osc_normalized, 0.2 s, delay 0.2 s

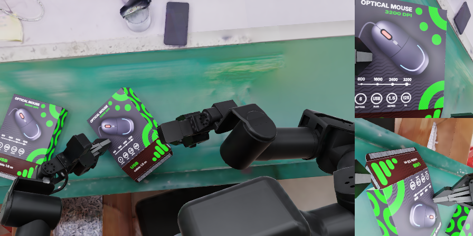R 272 34 132, 1 54 -84, 100 3 3, 0. L 320 230 73, 27 -66 -70, -93 -38 -1, 0. Camera 158 56 1080, 17 -5 -98, -29 -96 0

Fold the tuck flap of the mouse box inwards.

[-0.087, 0.062, -0.029, 0.110, 0.083, -0.166, 1.00, 0.000, 0.000, 0.000, 0.000, 0.000, 0.000, 1.00]
